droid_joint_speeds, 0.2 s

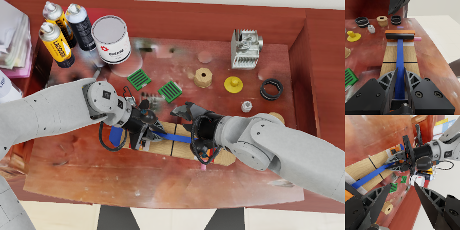R joints -154 30 148 -126 5 3 25, 412 -13 187, 41 65 -64, 34 54 77, 60. L joints 154 58 -120 -95 -79 -8 -39, 400 30 75, -8 -67 -74, -99 10 2, 18. Camera 103 -12 972, 38 2 -93, 6 -100 0

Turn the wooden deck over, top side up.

[0.00, 0.00, 0.00, 0.00, 0.00, 0.00, 0.00, 0.27, -0.01, -0.35, -0.15, -0.24, -0.59, 0.36, 0.38, 1.00]
